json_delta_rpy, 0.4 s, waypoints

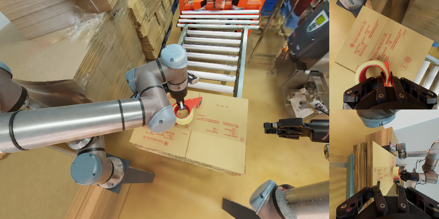R 344 -249 1058, 1 89 -45, -2 45 89, 46. L 389 108 1025, 3 -2 -100, 90 44 2, 22. Camera 73 6 1604, 41 26 -87, 29 -95 -14

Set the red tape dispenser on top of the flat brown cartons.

{"right": {"position": {"x": 0.3, "y": -0.1, "z": 0.2}, "rotation": {"roll": -0.4, "pitch": -0.3, "yaw": 0.3}, "grip": 0.52}, "left": {"position": {"x": -3.7, "y": 1.3, "z": -2.6}, "rotation": {"roll": 0.2, "pitch": 0.2, "yaw": 0.0}, "grip": 0.00}}
